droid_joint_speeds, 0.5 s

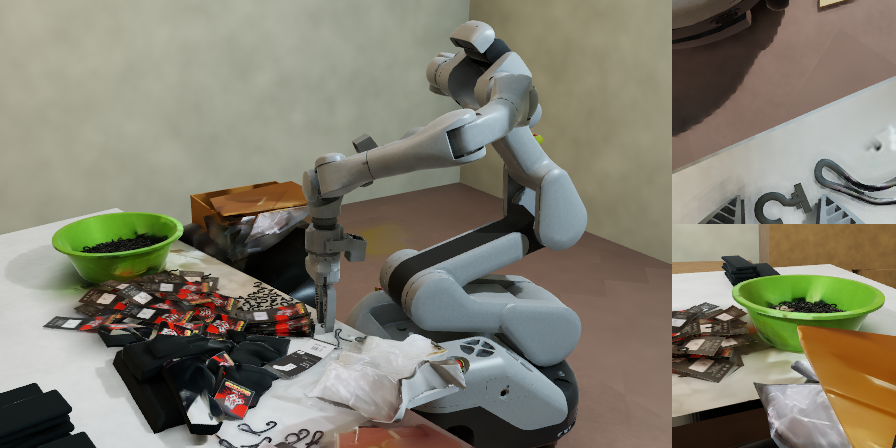R joints -127 2 8 -162 5 -16 6, 345 -256 170, 94 1 -35, 1 -100 1, 119. L joints -38 49 107 -83 25 -51 -58, 497 230 15, 0 0 -100, 1 100 0, 41. Camera 1026 1745 842, -32 -88 -34, -94 34 0

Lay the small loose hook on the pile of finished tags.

[0.00, 0.00, 0.00, 0.00, 0.00, 0.00, 0.00, 0.01, -0.02, 0.00, 0.04, 0.00, 0.00, 0.01, 0.03, 0.71]
